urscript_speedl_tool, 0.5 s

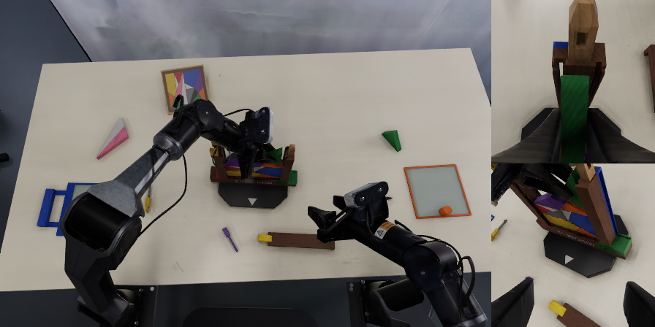R 158 683 177, -55 63 55, 84 36 42, 64. L 51 729 313, 70 72 -4, -6 0 -100, 16. Camera 907, -1 93 37, 100 1 0

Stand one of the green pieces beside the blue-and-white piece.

speedl(in_tool([0.000, 0.000, 0.000, 0.00, 0.00, 0.00]), a=5) # right
rq_move(89) # right
speedl(in_tool([0.001, 0.002, 0.005, 0.00, 0.00, 0.00]), a=5) # left
rq_move(255) # left
